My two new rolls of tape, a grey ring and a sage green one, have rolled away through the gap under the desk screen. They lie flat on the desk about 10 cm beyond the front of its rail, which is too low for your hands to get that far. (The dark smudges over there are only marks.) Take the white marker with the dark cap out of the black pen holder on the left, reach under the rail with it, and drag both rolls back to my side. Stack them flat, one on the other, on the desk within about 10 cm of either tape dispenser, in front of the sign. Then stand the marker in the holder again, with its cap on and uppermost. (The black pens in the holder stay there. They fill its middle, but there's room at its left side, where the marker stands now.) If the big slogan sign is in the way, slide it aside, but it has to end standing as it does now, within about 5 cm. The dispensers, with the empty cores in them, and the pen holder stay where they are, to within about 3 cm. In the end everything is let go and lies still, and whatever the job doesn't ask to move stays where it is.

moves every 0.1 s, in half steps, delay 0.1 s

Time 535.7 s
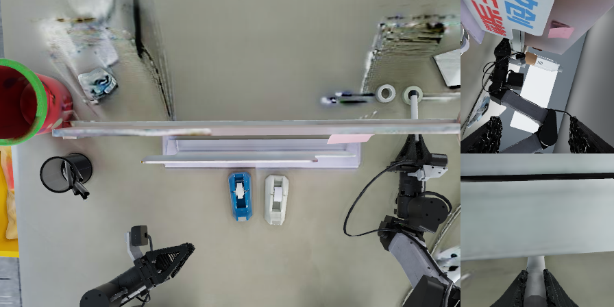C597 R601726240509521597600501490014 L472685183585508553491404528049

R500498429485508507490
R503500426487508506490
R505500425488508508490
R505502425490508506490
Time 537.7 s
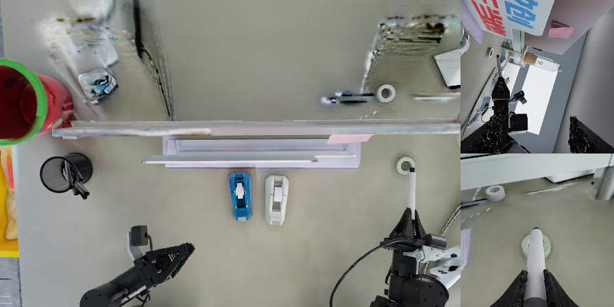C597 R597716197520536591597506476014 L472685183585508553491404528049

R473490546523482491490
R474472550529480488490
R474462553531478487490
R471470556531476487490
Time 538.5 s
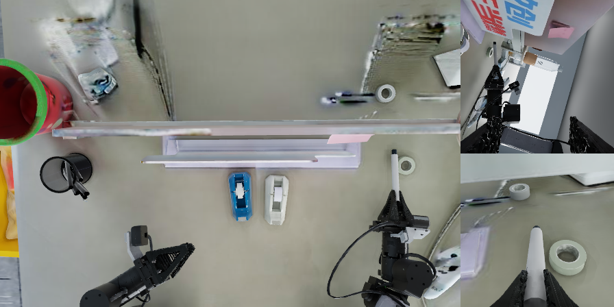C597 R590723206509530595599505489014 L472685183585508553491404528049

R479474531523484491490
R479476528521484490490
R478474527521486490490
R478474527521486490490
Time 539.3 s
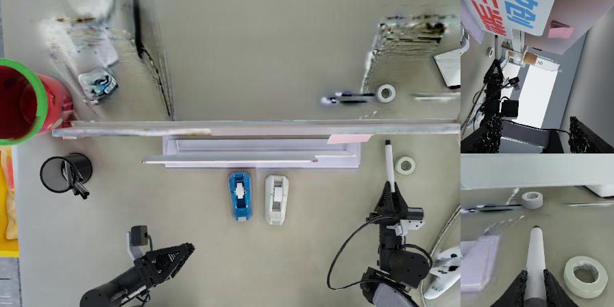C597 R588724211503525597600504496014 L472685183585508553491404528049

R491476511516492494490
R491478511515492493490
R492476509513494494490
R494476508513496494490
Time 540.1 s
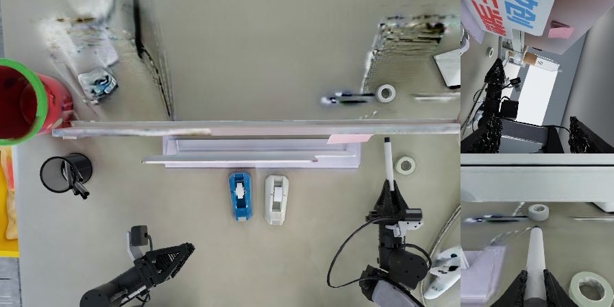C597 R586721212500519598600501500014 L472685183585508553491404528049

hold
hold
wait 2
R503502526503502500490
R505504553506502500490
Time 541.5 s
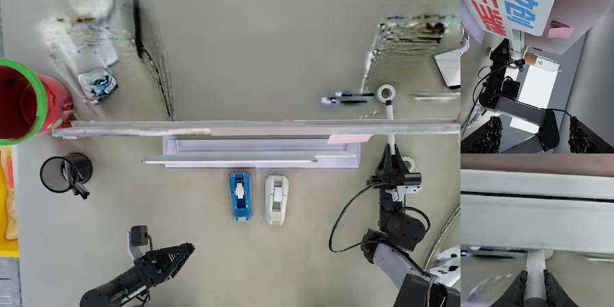C597 R586721235497508600600497504014 L472685183585508553491404528049

R509522523498508510490
R508522525498506510490
R505522522496506508490
R504520515496506508490
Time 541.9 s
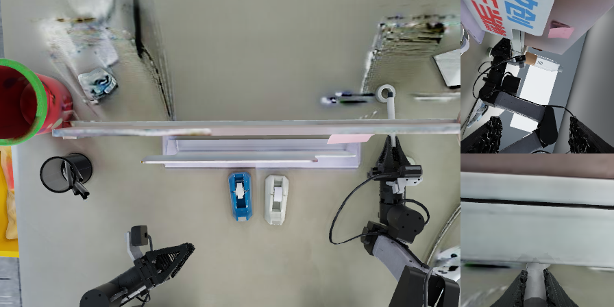C597 R586721239497505600600497503014 L472685183585508553491404528049

R506524510484506509490
R505530509472506508490
R506534510462508508490
R506524510458508506490
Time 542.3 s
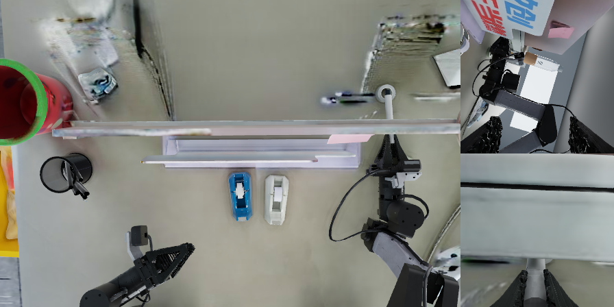C597 R586725240497512599600499503014 L472685183585508553491404528049

R506504510471506503490
R505504503480506501490
R505512496486506502490
R505510496487506500490
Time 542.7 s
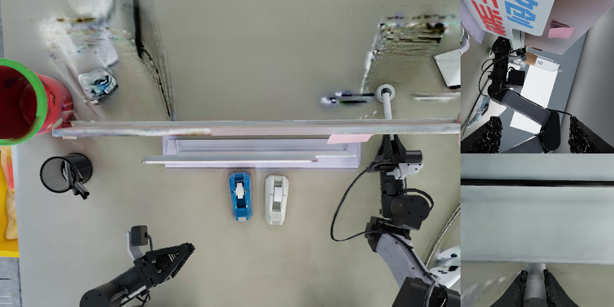C597 R586726242497522598600501502014 L472685183585508553491404528049

R505506496490506501490
R505506496490506501490
R505508496491504502490
R505508496493504501490
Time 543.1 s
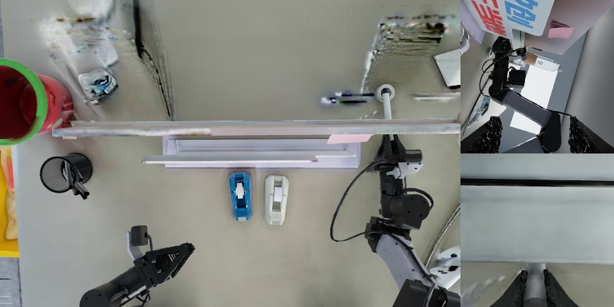C597 R586726242498524597600500502014 L472685183585508553491404528049

R505510496493502501490
R502510496
R500510497
R500510497
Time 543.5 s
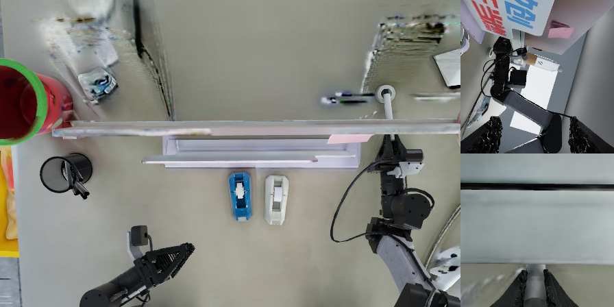C597 R587726242499525597600500500014 L472685183585508553491404528049

R500510497
R501504476494500502490
R501498457491500502490
R500498438487500500490
R497500432487500500490
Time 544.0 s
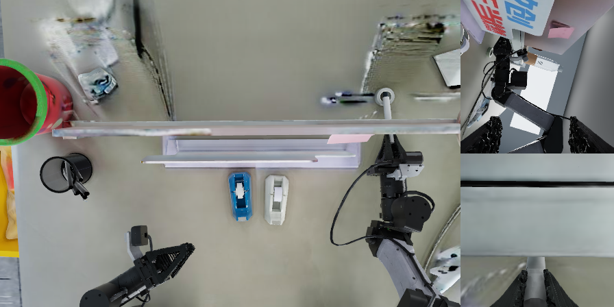C597 R586725240499527596600501500014 L472685183585508553491404528049

R502500431487500500490
R504502431486498502490
R503502429486498502490
R502504431486498502490
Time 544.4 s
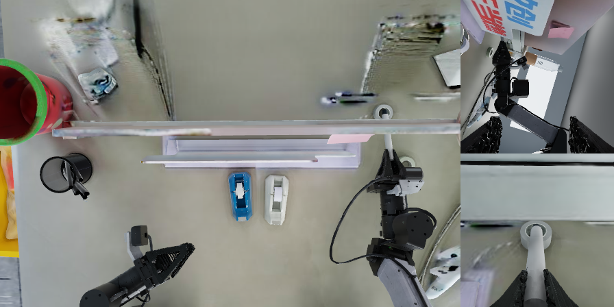C597 R586724229501535594600500499014 L472685183585508553491404528049

R496506430484496503490
R493508430483494504490
R492508428481494506490
R489508428478494505490
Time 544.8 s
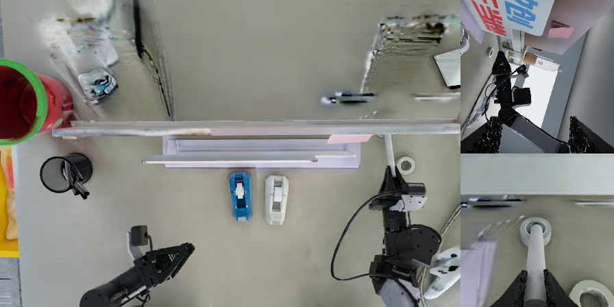C597 R587722219503542591600500497014 L472685183585508553491404528049

R488508429477494507490
R486506431477492507490
R486506431477492507490
R483508430477492507490
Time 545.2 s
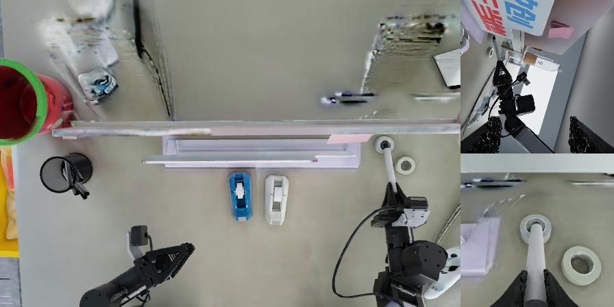C597 R587720209503552586600500497014 L472685183585508553491404528049

R479508429478492505490
R476510428478492508490
R472510427478490508490
R471510428478486508490
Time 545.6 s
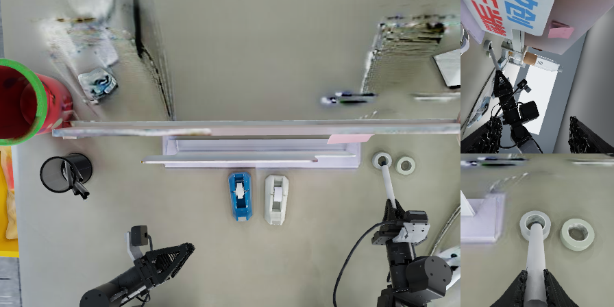C597 R586718200502560580600499498014 L472685183585508553491404528049

R465510428477484507490
R459508430475482508490
R447504440475482508490
R442498450475482508490
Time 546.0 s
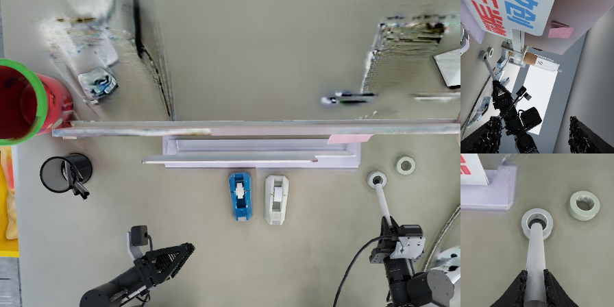C597 R583717190499568573600499503014 L472685183584508553491404528049

R430494467478482505490
R422490479481482503490
R419492487487482500490
R423492492491486502490
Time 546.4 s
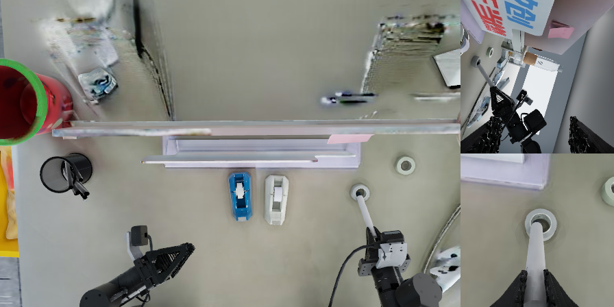C597 R572716184492576565599499514014 L472685183584508553491404528049

R425494498493490504490
R423492502494492505490
R423492505495494507490
R423492508495494507490
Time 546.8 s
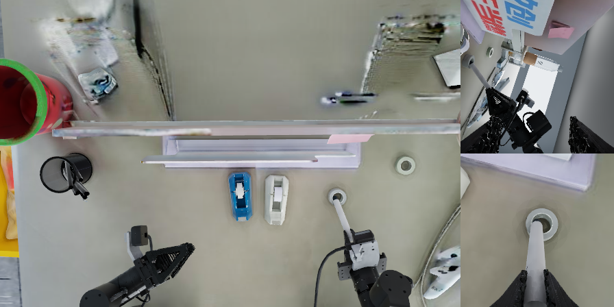C597 R559715183486579560597497525014 L472685183584508553491404528049

R423492508495494507490
R424492512495496507490
R449492517497500505490
R477472509512506508490
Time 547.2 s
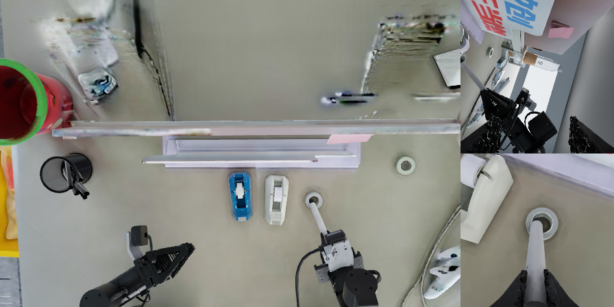C597 R546715182481581556594498534014 L472685183584508553491404528049

R496450498525508511490
R498432488536506512490
R497430481540504513490
R495460488525504511490
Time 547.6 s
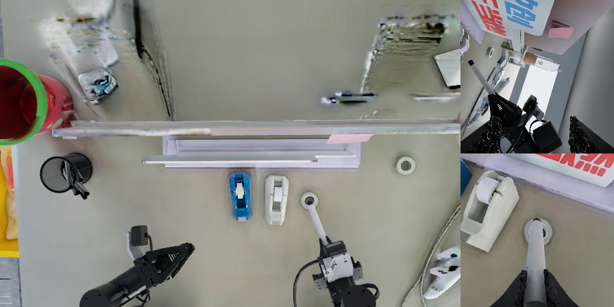C597 R545707180481573565594496533014 L472685183584508553491404528049

R496486498512504508490
R495502507504504507490
R494504508501504507490
R495508510501502507490
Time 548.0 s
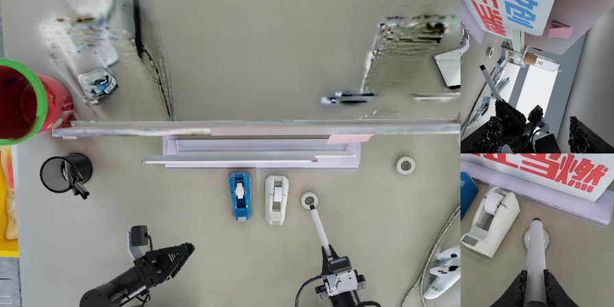C597 R546703178480567571595494532014 L472685183584508553491404528049

R493504511501502507490
R493500511504502507490
R495492512505502506490
R495490512507500505490
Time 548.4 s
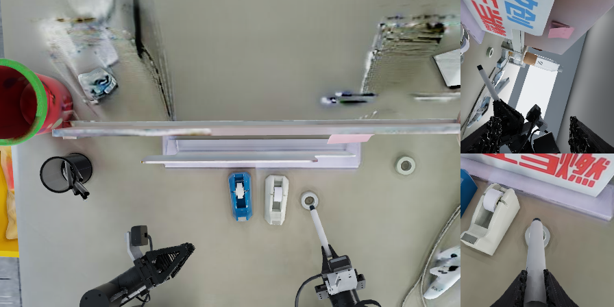C597 R546704178480568570595496531014 L472685183584508553491404528049

R495490510505500503490
R497492505
R497496503
hold
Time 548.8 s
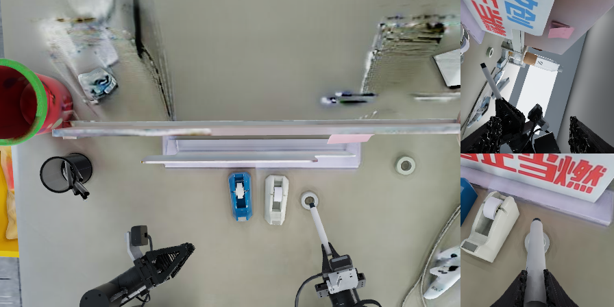C597 R545703179480566572595497530014 L472685183584508553491404528049

hold
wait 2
R488490508500500516490
R479480515499502533490
R472472523498502544490
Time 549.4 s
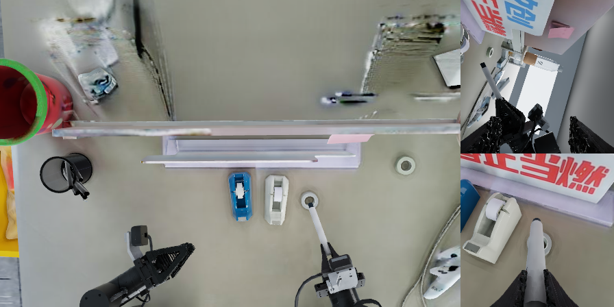C597 R544703179477566572595500530014 L472685183584508553491404528049

R469460529499504551490
R463450531501504554490
R460440534502504558490
R459434535502502558490
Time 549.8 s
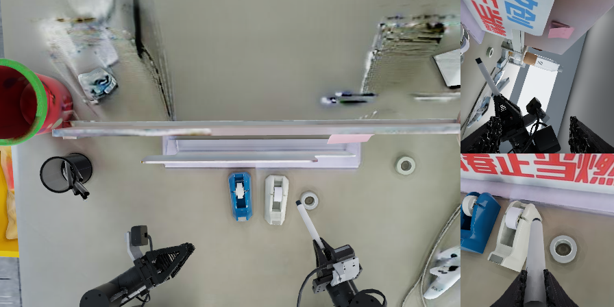C597 R540704182465564568593523527014 L472685183584508553491404528049

R459432535502502558490
R457434533499500558490
R458436530498498557490
R458438530495498556490
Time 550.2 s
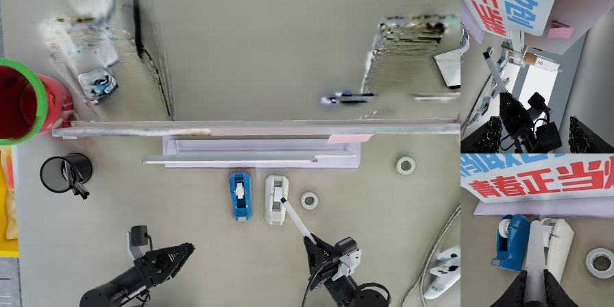C597 R534700185450555566584548524014 L472685183584508553491404528049

R458438528495496556490
R458438525492494556490
R458440522491494555490
R461444519488492554490
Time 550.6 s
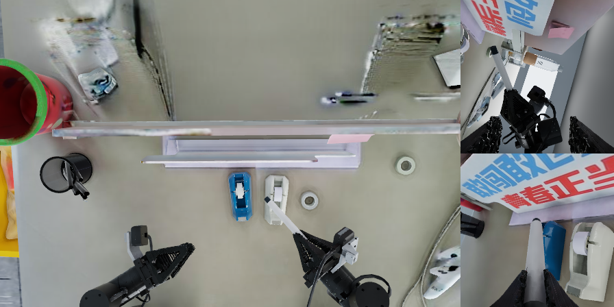C597 R528697188436545562568570519014 L472685183584508553491404528049

R462444517487490553490
R463448513486486551490
R467450510484484550490
R470452505482482547490
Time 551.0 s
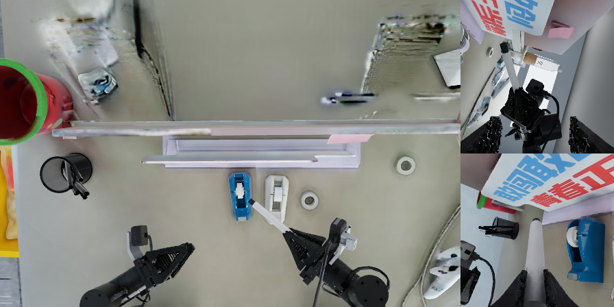C597 R522693189424534555548587513014 L472685183584508553491404528049

R472454500479482546490
R475456498476478543490
R478460495475478542490
R481464493474476538490
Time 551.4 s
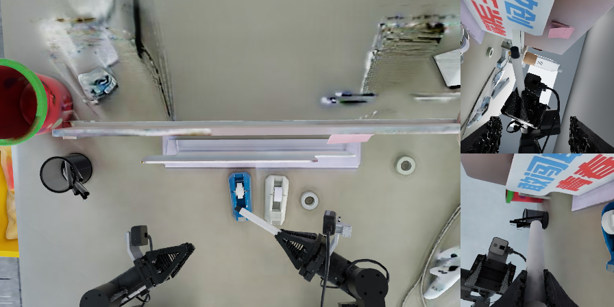C597 R517690189414523545527596503014 L472685183584508553491404528049

R483462489474474538490
R486466486473472533490 L514500498500506500500
R489470483472470532490 L527500498497512500500
R492474488481478521490 L524500498497510500500
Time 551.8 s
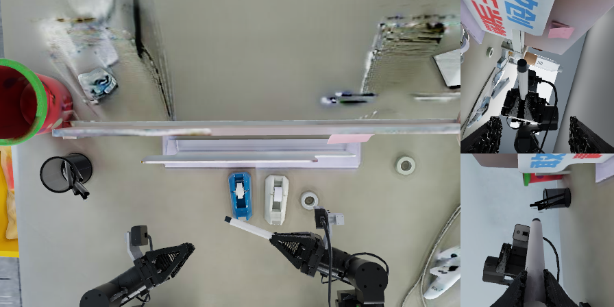C597 R514688187406513531510599488014 L473685183585508552491405529049

R497476487481478518490 L530498498500512500500
R500480487482478515490 L527502498497512500500
R499486490480478514490 L530502498497514500500
R500488494486484509490 L520498499500510500500
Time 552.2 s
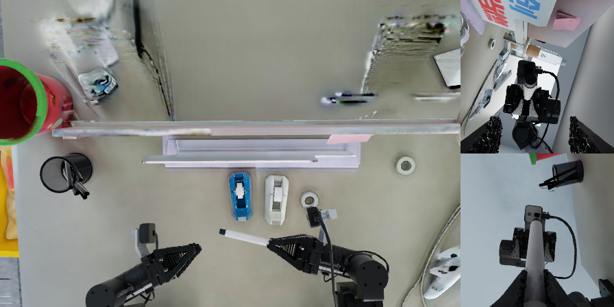C597 R512687185402506520502597477014 L477685183588508547493405530049

R503486495490486506490 L519498497500508500500
R505486496490488506490 L520498496500508500500
R503490497487486506490 L524498498500510500500
R504494499485486507490 L524498498500510500500
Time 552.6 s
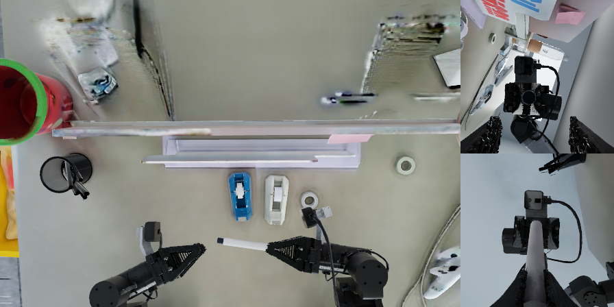C597 R512687183401504511500595470014 L479685183589509544494405531049

R504492499487488506490 L521498500500510500500
R505490503493492504490 L516498500500506500500
R505488503 L508496501
R508492506 L507496499
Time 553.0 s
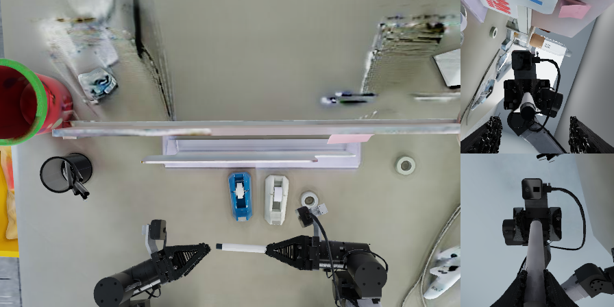C597 R511687181400501505499593464014 L481685183591509541495405532049

R508496509 L507496499
R508498512 L504496499
R505498512 L504498499
R502498509
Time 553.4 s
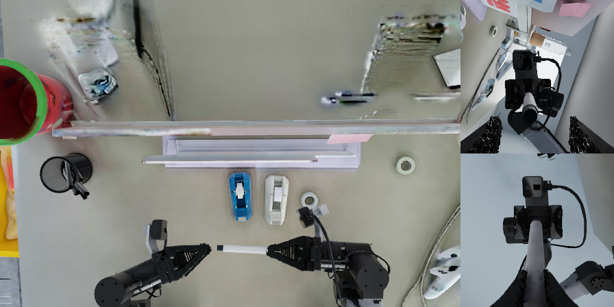C597 R512686181400501504499593464014 L482685183591509540495405532049

R501500504
hold
hold
hold
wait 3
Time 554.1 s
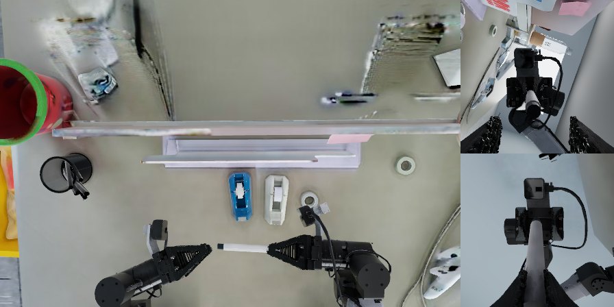C597 R512686182400501505499593464014 L482685183591509540495405532049

hold
hold
hold
hold
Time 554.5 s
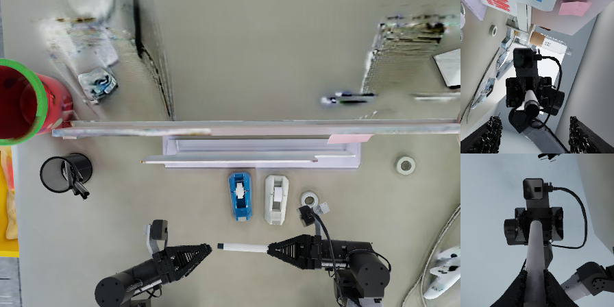C597 R512686182400501505499593463014 L482685183591509540495405532049

L521504506497508500500
L540508510493518501500
L552508511493522501500
L547504510496518501500
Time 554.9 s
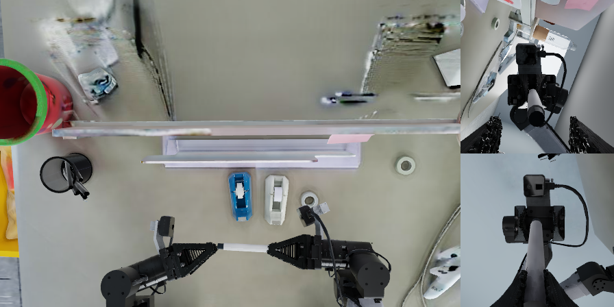C597 R512686182400501505499593463014 L486686183594509534497406534049

L539506503496516501500
L537506503496514501500
L521504503497508500460
L511504501498504501460
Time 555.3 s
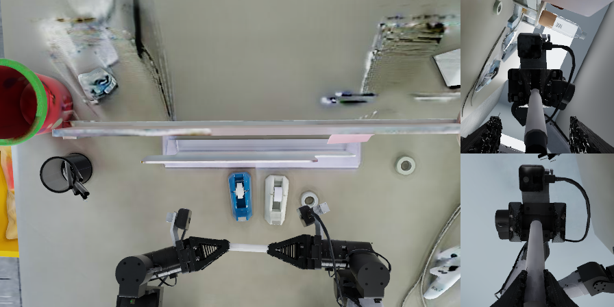C597 R512686182400501505499593463014 L494686184596510524501407536039

L501502502500500500470
L498502501498500501486
L498502501498500501486
L500502500500500500486
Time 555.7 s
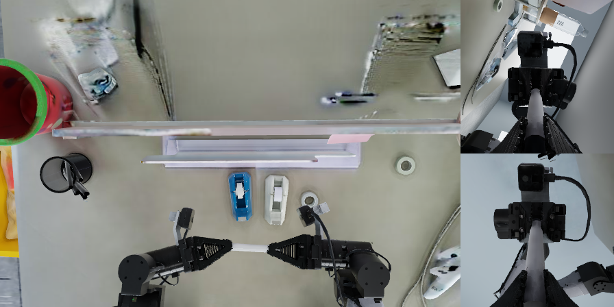C597 R512686182400501505499593463014 L494686184597510523501407536014

R500500500501500502537
R500500500501500502537
R500500500500500500526
R500498497
